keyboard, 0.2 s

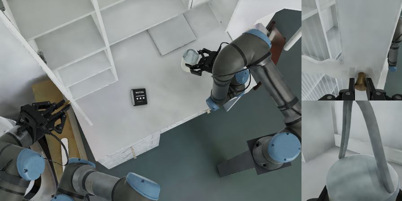R 205 1855 713, -80 37 47, 51 1 86, 84. L -287 1208 295, 54 53 65, 77 0 -64, 20. Camera 2037, 0 97 25, 100 0 0

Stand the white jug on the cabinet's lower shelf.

R> a70 r53 w3 k1 e1 l1 x17 L> x15
